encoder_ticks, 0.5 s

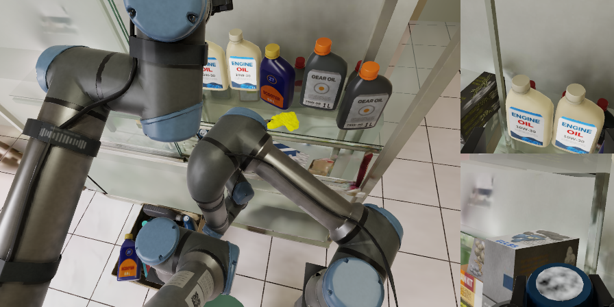R joints -21 -160 -107 91 66 -9, 465 289 260, 71 70 7, 69 -72 11, 42. L joints -95 -51 -106 -55 111 -14, 356 163 822, 82 29 -50, 34 -94 0, 77. Camera -131 -64 1102, 51 22 -83, 25 -96 -10
1804,233,826,3087,2801,1946,42,971,1462,843,1426,3314,1894,77

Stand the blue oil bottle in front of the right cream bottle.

1798,250,836,3081,2911,1733,2,971,1462,843,1426,3314,1894,76
